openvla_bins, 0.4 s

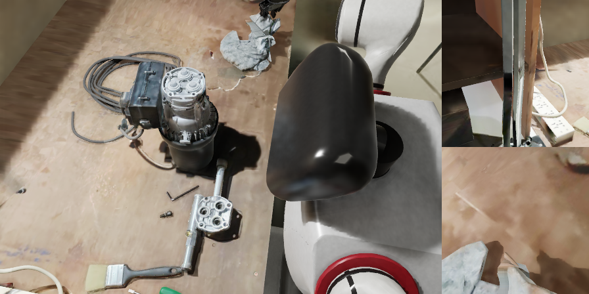R 152 -411 1001, -7 25 97, 89 -42 18, 20. L -127 389 310, -67 -8 74, 57 -69 44, 63. Camera 736, 0 -54 -84

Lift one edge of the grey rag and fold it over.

79 149 112 169 192 86 30 128 128 128 128 128 128 255
